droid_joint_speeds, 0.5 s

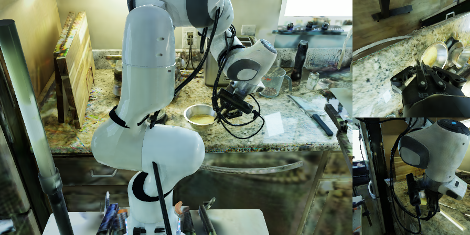R joints -11 14 -25 -130 40 130 -45, 447 -234 75, 15 38 -91, 33 85 41, 9. Camera -580 -50 804, 82 -2 -57, -3 -100 0

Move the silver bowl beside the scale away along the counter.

[-0.19, 0.25, 0.00, 0.37, -0.01, -0.20, -0.07, 1.00]
